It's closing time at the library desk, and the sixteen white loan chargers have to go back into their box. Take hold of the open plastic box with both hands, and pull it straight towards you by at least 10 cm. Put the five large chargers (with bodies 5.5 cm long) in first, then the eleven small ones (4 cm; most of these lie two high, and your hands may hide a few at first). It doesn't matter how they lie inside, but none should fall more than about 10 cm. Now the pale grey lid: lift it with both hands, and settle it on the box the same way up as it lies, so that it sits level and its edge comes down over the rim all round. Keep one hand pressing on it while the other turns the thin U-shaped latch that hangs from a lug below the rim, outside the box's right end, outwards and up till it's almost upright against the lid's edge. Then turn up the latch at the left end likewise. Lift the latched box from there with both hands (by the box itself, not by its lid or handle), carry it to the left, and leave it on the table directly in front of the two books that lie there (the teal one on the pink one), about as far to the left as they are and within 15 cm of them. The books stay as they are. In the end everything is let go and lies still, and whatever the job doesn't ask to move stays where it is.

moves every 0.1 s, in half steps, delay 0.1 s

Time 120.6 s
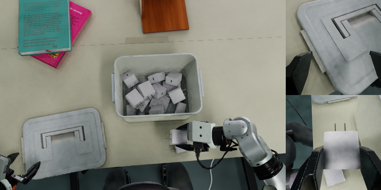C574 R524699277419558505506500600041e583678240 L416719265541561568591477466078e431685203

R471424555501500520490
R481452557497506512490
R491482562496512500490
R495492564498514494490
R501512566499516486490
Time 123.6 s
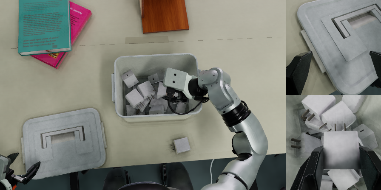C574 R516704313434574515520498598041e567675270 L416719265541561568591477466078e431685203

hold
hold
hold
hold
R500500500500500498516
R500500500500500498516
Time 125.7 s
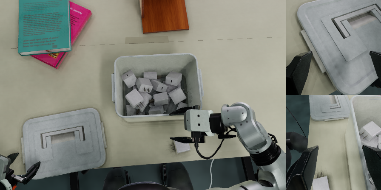C574 R519688282415552501498494600060e581677249 L416719265541561568591477466078e431685203

R528542457503482488500
R532550468501484486500
R533556474499486484500
R533562484497488484500
R532568492495492484500
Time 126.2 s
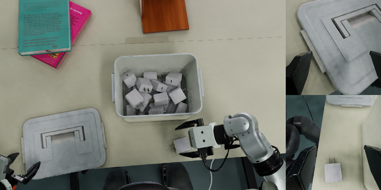C574 R525697274420560492484491598063e583678242 L416719265541561568591477466078e431685203

R522548495495496490500e506484492
R518546497492498492500e506482496
R516544499492500494500
R512544501492500496500
R510532501494500496500
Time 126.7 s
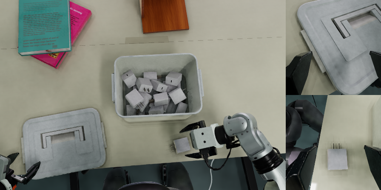C574 R529707274426566489480494598063e583677241 L416719265541561568591477466078e431685203

R508528498494500496500
R506526496494500498500e502494500
R506526496e502492500
R506524496
R502522494494502500500
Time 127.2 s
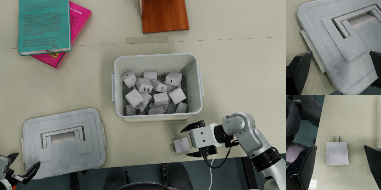C574 R531712275428568488479495598063e583677242 L416719265541561568591477466078e431685203

R504522496
R504524496
R504518496
R504512496
R502508496
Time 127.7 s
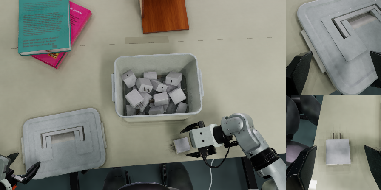C574 R531715275428568488480496598063e583678242 L416719265541561568591477466078e431685203

R502506494
R502506494e502492500
R502506494
R500504494
hold
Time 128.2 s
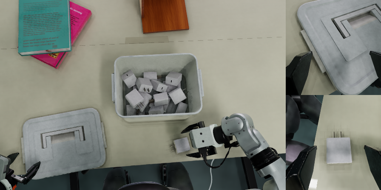C574 R531715275428568487480497598063e583677242 L416719265541561568591477466078e431685203

hold
hold
hold
hold
R498522502500510500500
R492544502500520500500
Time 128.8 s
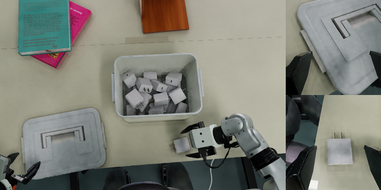C574 R531716274427568487481498598063e583678242 L416719265541561568591477466078e431685203

R490558501500516498494
R488558501502506498494
R494540502500500498467
R498520502502498498470
R500506500502498498482
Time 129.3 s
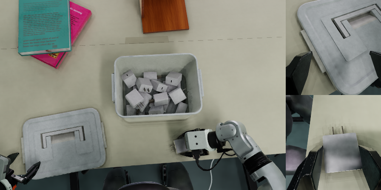C574 R529726274426567493489499599046e581683240 L416719265541561568591477466078e431685203

R500502500502498498487
R500480498502498502487
R500456496504496504487
R498422496507492516490
R492402494509488528490
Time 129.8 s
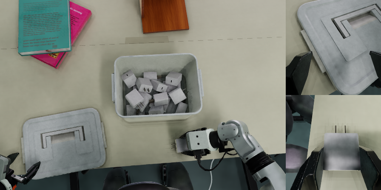C574 R530722274426567493488497599041e582681240 L416719265541561568591477466078e431685203

R488390499512486539490
R486382505514484541490
R481378519516488543490
R480376533516490541490
R477390551512498533490
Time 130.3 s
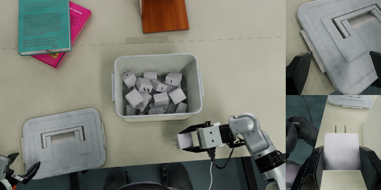C574 R527699276412546490481485597041e583677241 L416719265541561568591477466078e431685203

R475406565509504522490
R477440565501508510490
R481466561498512500490
R485490559495514490490
R489502562495516484490
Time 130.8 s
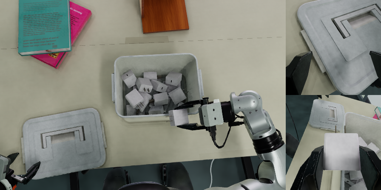C574 R522683290407537496486476596041e580675253 L416719265541561568591477466078e431685203

R491514564495518478490
R491524564493520476490
R493534560493520472490
R493540558493520472490
R495546554493518472490
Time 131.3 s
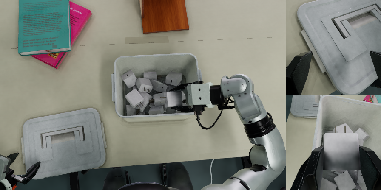C574 R519687302415552505494481598041e575673262 L416719265541561568591477466078e431685203

R493548550493518472490
R498530534497512482490
R497528528499510486490
R495524526501508488490
R491522528501508488490
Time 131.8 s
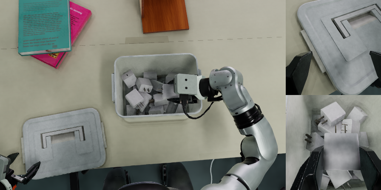C574 R518696310425566510501487599041e571673267 L416719265541561568591477466078e431685203

R495510522502506492490
R493508518502502494490
R491506516
R487504515
R489502515504500498490
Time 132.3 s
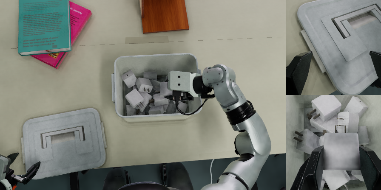C574 R517701313429570511504488599041e568673270 L416719265541561568591477466078e431685203

R489500515
R489500515506502498490
R489500513
R491494512
R494492508
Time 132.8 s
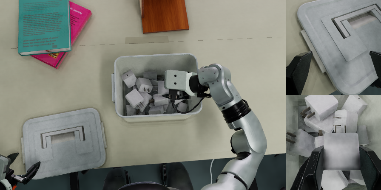C574 R515704315431571512505488599041e566674271 L416719265541561568591477466078e431685203

R496488506
R494486506
R494486506
R494486506
R496490504
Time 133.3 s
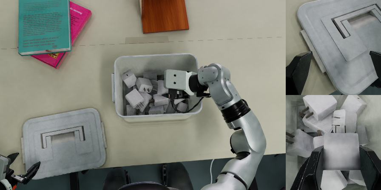C574 R515704315431571512505488599041e565675271 L416719265541561568591477466078e431685203

R498494502
R498494502
R498496502
hold
hold
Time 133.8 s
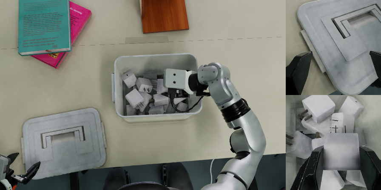C574 R515703316431571513505486599041e565674271 L416719265541561568591477466078e431685203

hold
hold
R500500500498500500516
R500502500498500500516
R505480490500502504512
R509460480500506506500
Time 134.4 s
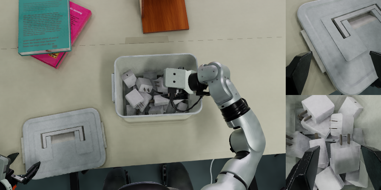C574 R515702316430571514505486599055e566674271 L416719265541561568591477466078e431685203

R504436460497514518500
R493426448497518528500
R483424435496520538500
R472426428496518542500
R469440430494514536500
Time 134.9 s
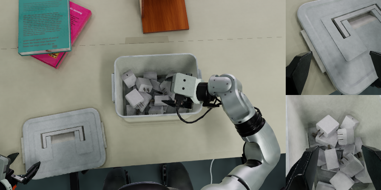C574 R515689307421558522519489597056e573674264 L416719265541561568591477466078e431685203

R469448436496510530500
R471466440493506526500
R469478438489504523500
R467490440487500517506
R465500438485498515506
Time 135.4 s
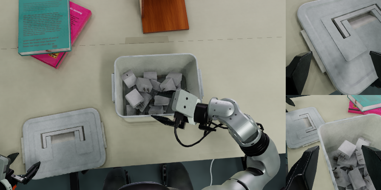C574 R507679295412540526528497596057e575680259 L416719265541561568591477466078e431685203

R465512440484496509507
R463520442484496507500
R459530446482494501505e472534503
R459538448480494499500e472534505
R456546452480492495505
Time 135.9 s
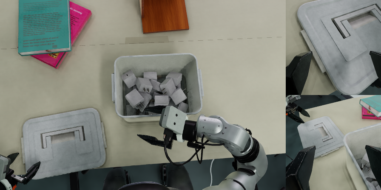C574 R499680283408534522526508596066e570687259 L416719265541561568591477466078e431685203

R458550456482494491500
R456554460483496489505
R456556464483498487500
R456560466483498485505
R457562470485500483500
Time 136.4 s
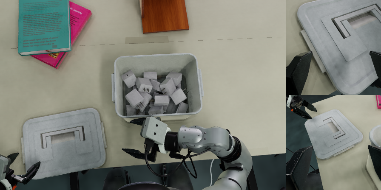C574 R490687277409539518525515596073e564692261 L416719265541561568591477466078e431685203

R459566476485504483505
R459566478485506483500
R459566486487510481505
R460568490489512481500
R460568492489514481500e462520490
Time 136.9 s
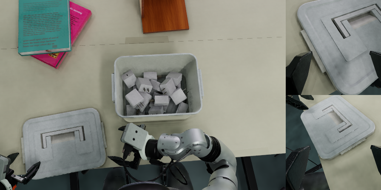C574 R481699274415549518531520593080e554697261 L416719265541561568591477466078e431685203

R462568494491516484500
R474550491491510488500
R476542493493510490500
R478542493495510490500
R476542493494512492500
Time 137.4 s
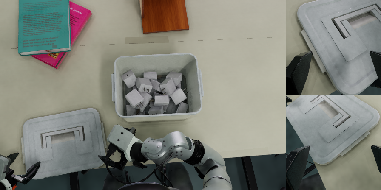C574 R473710274423558525544521587081e547701260 L416719265541561568591477466078e431685203

R486532493494508494500
R488526491496506496500
R489524489496504496500
R487524489496504496500
R489522489496504496500
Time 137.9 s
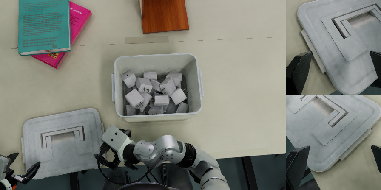C574 R470715276427562530552520583081e543702257 L416719265541561568591477466078e431685203

R491522488496504498500
R489522487496504498500
R489520487
R491514486
R495510484
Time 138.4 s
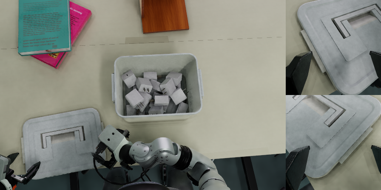C574 R469718277430563534556519581081e541703256 L416719265541561568591477466078e431685203

R495506482
R495506482
R495506482
R497502486
R496500492
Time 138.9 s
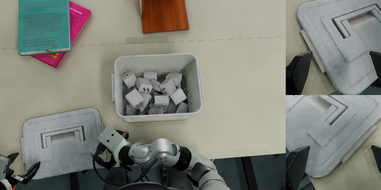C574 R469719275430564533556519581081e541704256 L416719265541561568591477466078e431685203

R498498496
hold
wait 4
R494512502498502498500 L494512508500502500500
R488522505 L489526513500504500500
R488532505 L494536510
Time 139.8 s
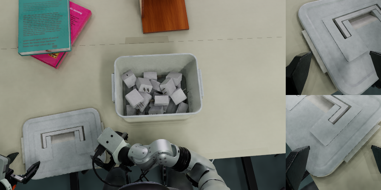C574 R468720274430564531555520581081e541704255 L415720266541561568591477466078e431686203

R492534506 L500538500
R492522502 L508526498
R492514502 L512514501
R486506499 L516506503
R482504497 L522502505
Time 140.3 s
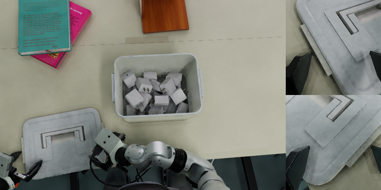C574 R465725274430565531555520581081e540704255 L416725267542561568591477465078e431688206

R482502501 L522502503
R484502503 L522500505
R486498499 L518498503
R490498495 L518498501
R492478492502494506500 L516480501500506496500
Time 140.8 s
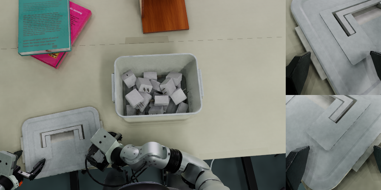C574 R463726275432565533557519580082e537704254 L417725268538562568592479467079e432688204

R494462492501488510500 L514464501502506494500
R497438490503482516500 L514442503502508494500
R496424492503480520500 L512430505504508494500
R499412490503478522500 L514418505506510492500
R501404490501476524500 L514410507506510492500
